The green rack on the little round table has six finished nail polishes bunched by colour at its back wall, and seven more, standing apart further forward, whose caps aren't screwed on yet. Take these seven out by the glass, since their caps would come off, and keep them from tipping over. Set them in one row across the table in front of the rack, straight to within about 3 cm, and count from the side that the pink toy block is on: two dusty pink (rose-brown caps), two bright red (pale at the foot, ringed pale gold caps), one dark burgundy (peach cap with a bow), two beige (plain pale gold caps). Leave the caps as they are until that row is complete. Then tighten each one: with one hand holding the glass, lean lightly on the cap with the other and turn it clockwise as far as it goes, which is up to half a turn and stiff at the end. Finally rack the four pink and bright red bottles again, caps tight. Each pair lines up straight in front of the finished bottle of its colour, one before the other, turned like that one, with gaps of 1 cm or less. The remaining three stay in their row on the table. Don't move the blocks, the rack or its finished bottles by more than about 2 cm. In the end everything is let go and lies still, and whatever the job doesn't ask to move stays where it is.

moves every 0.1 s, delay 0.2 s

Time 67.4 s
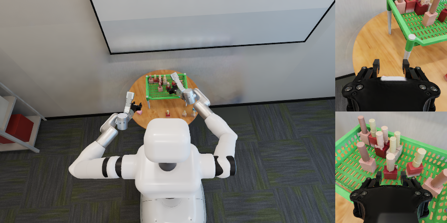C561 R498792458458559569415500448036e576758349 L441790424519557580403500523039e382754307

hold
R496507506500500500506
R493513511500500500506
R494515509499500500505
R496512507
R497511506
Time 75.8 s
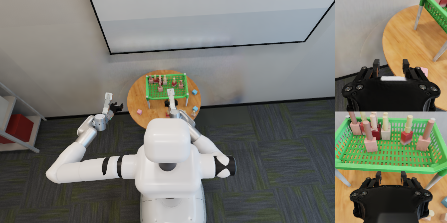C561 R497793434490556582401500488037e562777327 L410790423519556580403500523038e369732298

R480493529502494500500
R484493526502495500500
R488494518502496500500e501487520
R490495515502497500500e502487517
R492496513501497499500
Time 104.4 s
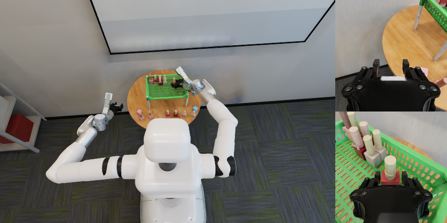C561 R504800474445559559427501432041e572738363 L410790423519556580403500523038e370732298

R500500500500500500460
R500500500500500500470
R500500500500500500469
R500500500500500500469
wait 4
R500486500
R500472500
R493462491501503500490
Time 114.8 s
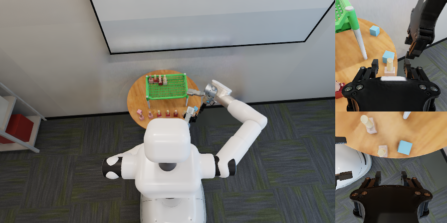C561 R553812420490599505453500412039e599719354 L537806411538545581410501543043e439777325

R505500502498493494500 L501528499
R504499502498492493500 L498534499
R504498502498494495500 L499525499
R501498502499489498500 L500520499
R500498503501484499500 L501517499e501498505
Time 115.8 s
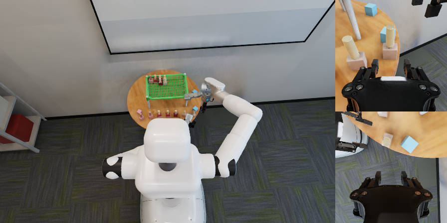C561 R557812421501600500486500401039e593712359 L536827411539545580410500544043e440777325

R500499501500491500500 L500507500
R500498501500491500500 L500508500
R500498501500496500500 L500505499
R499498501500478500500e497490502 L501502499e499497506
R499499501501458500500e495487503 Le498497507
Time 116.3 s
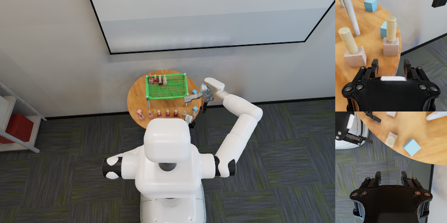C561 R557812421501600500500500400039e592711359 L536830412539545580410500544043e441777325

R502498501501452499500 L499499502
R501498501500452500500 L498500502
R499498501500452500500 L498500501
R500498502501452500500
R499498501500452500500
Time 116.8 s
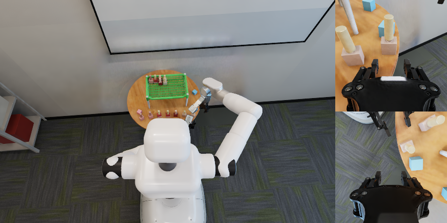C561 R557812421500600501570500428039e591707360 L537831411540545580410500544043e441776327

R500498500500452500500
R499498500500452500500
R498498499499453500500 Le499497506
R496499499499453501500 Le499497507
R496500498499451501500
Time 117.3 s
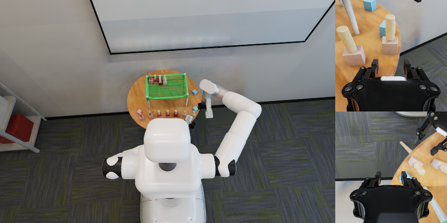C561 R558812422500600501600500503039e589706361 L536831411539545580410500544043e441776327

R498500496498445501500
R499500493497436500500e488475505
R502498491496429498500e486472505
R506497486495424495500e488475504
R509497484494445494500e492483502
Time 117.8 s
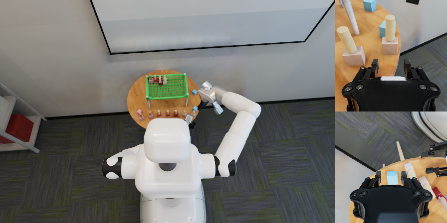C561 R554812426496600505571499571039e589705361 L536831411540545580410500544043e440775328

R509498485495471495500e496490501
R503498495499494499500
hold
hold
hold
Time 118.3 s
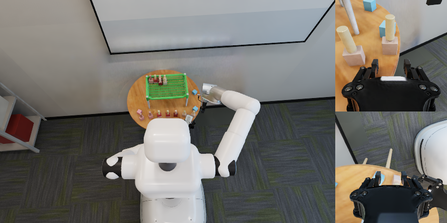C561 R556812422499600500521500598039e586700362 L536831411540545580410500544043e441775329

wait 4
R488500500500500500490 L502501505501500500493
R475500500500500500490 L505501510501500500493
R465502500500499500494 L507501513500500500495
R467506498e489514507 L508499513
R473506498e492515506 L506499511
R483505498 L504499506
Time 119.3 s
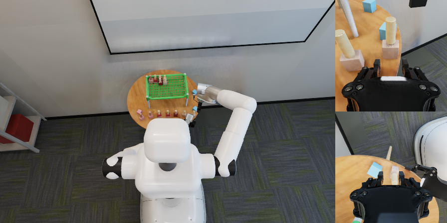C561 R547811422500600500521500598030e582701364 L538831415539544580410500544036e443774330

R492509500 L504500507
R497513501 L505500508
R497514499 L505499509
R497509499 L504499506e504495508
R498507500 L504499505e503495508
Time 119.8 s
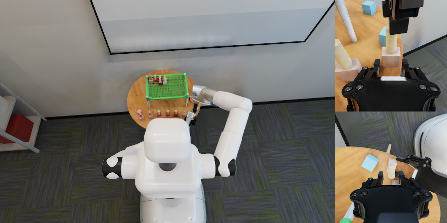C561 R542815422500600500521500598030e580705366 L539832419539544581410500544036e447773332

R498507501 L504498505
R498508500 L504499505
R498508499 L504500504
R499509500 L504500505
R499506500 L503499504
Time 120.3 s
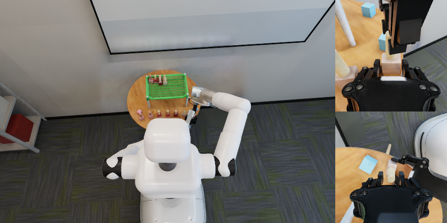C561 R541819422500600500521500598030e579708366 L541831422539544581410500544036e449771335

R499503500 L502499502
R498501500
R498501500
hold
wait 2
R500500500500500500471 L500500500500500500464
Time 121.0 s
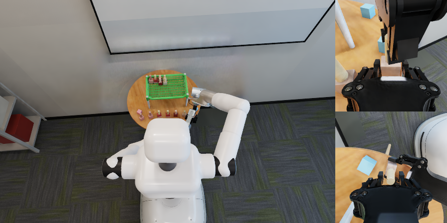C561 R541821422499600500521501598030e579709367 L541831423539544581410500544036e450771335

R500500500500500500470 L500500500500500500464
R500500500500500500483 L500500500500500500473
R500500500500500500487 L500500500500500500472
R500500500500500500487 L500500500500500500472
R500500500500500500487
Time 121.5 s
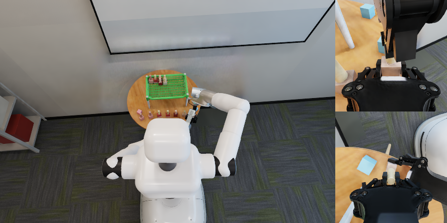C561 R541821422499600500521500598014e579709367 L542831423539544581410500544029e450771335

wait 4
R500503500500504500490
R500508500500508500490
R500509500499505500490
R501507499500511500490
R501503498500521500490 L502500498
R502500497500524500490 L502500498
R502500497499524500490 L502500498
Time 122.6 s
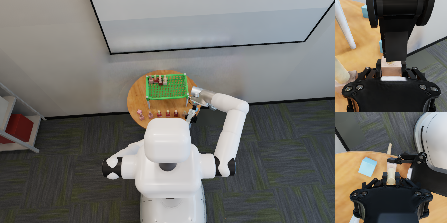C561 R540821423499600500539501592014e579712366 L541831423539544581410500544029e450770335

R501502498499524500490
R499504499500525500490
R499505499500525501490e503514497
R499505499500525501490e501507498
R500504499500524500490
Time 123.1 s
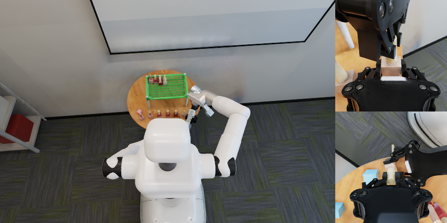C561 R541821422500600500576500565014e583720364 L542831423539544581410500544029e450771335

R500503499500524500490
R500503499500525500490
R500503499500525500490e498492502
R500503499500524500490e498492502
R501501499500524499490
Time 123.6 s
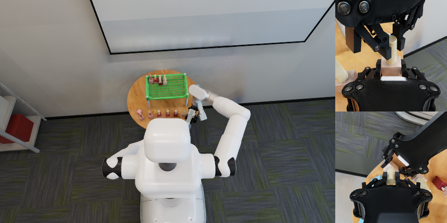C561 R541822422499600500597501524014e583722364 L541831423539544581410500544029e450771335

R500501499500524499490
R501501499500524500490
R501502499500524500490
R500502499500525500490
R500502499500525500490
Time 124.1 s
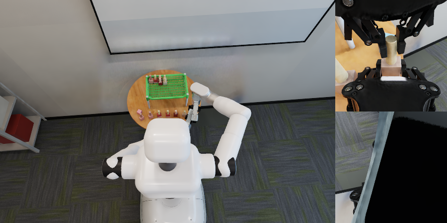C561 R542822422499600501598501479014e583721364 L541831423539544581410500544029e450771335

R500501499500525500490
R500501499500525500490
R500502499500524500490
R500503499500524500490e499497501
R500504499500525500490e499496501
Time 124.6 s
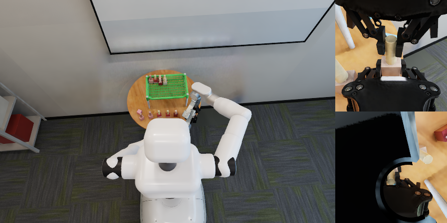C561 R542822422500600501577500437014e584722363 L541831423539544581410500544029e450771335

R500500500500500500490
R500500500500500500490
R500500500500506500490
hold
hold
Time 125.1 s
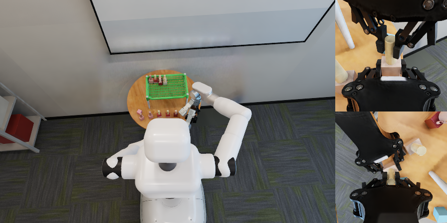C561 R542822422500600501562500421014e584721363 L542831423539544581410500544029e450771335

R500502500500509500490
R500504500501517500490
R500500500500500500490
R500500500500500500490
R501500500500505499490
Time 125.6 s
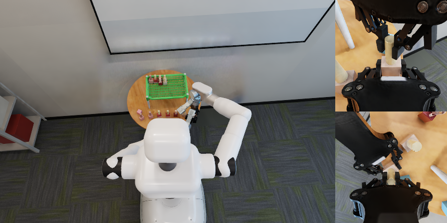C561 R542822422500600501552501415014e584722363 L541831423539544581410500544029e450771335

hold
hold
R500500500500500500515 L500500500500500500514
R500500500500500501515 L500500500500500500507
R500488500500500501513 L493499487500500500505
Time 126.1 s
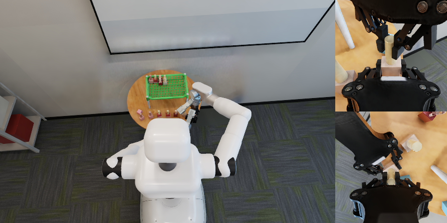C561 R542822421501600501550500414015e584721363 L542831423539544581410500544029e450771335

R500476500 L486499475
R489472503e498478504 L474503474500498500500
R480478504e490480507 L469503480500496500500
R481484503 L471503485499495501500
R481491502 L477502492499496501500
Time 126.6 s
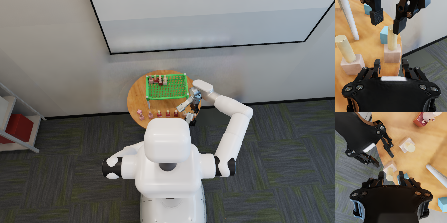C561 R539815421499600500549500413028e585717364 L536830415538544581409500542036e442774332

R482497501 L480501498500496500500
R483498502 L481502502500495500500
R487499501e488491505 L485502502500496500500
R489499500e489489505 L488501502
R495498503 L488501502500497501500
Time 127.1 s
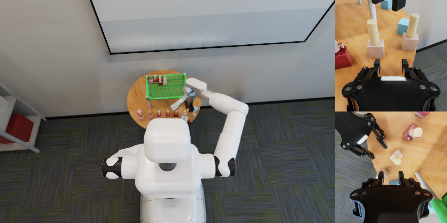C561 R530812422499600500550501413028e579715366 L527830411533544584407501536036e435775328

R494498503 L488500502500497501500
R494499502 L490500501
R493499501 L489501502500498500500
R494499501e492492503 L490502502
R497499500500480500500e493489502 L494502502
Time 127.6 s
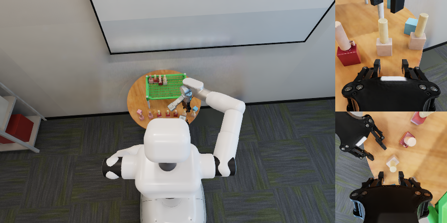C561 R526812422500600501550501414028e575712368 L523830411530544584406500534036e433776327

R502498503502460499500 L496501502
R502499502501455499500 L496501502
R502499501500455499500 L496501502e500498505
R502498501500455500500 L496501502e500497506
R502498501500455500500 L498499502
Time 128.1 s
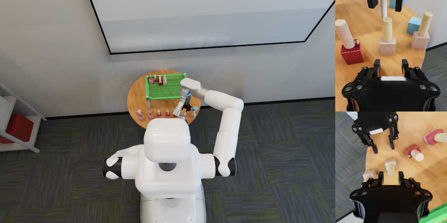C561 R524812422499600501584501445028e572710369 L522830411530544585406501533036e432776327

R501499501501455500500
R501499501500455500500
R501498499499455499500
R498499498499456500500
R497500497499453501500
